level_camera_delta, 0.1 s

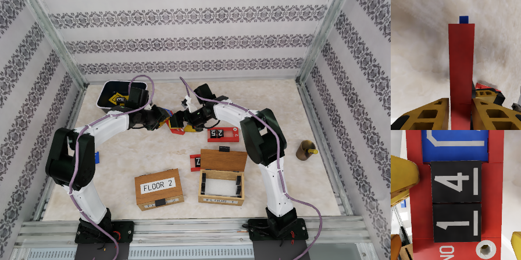R -92 805 554, -79 61 -4, 56 75 34, 90. L -149 784 586, 51 73 45, 66 -67 35, 16. Camera 893, -2 83 56, 100 3 0

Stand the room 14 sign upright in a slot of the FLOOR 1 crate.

R497502499500500501501 L500500500500500500484
